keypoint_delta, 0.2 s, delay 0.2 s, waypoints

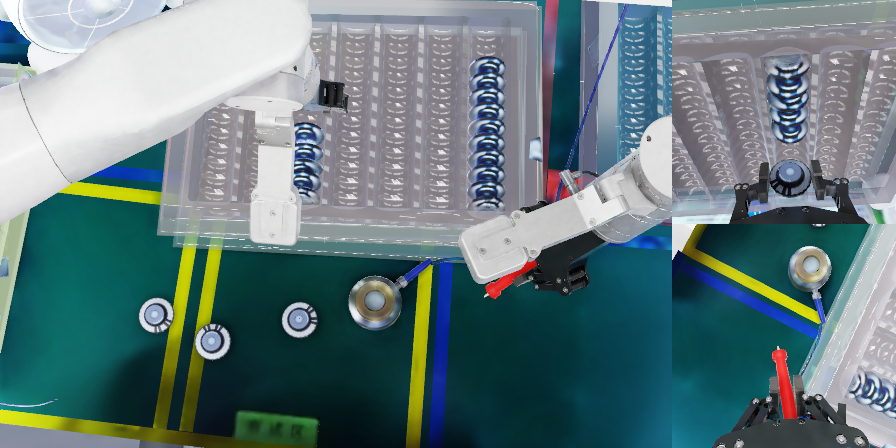R 134 777 142, -38 91 -17, -41 0 91, 13. L -82 775 317, 1 98 22, -100 0 7, 40. Camera 890, -6 97 23, 100 6 0

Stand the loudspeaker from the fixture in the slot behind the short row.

R500500500494500513505500488 L498527499538501495461500501
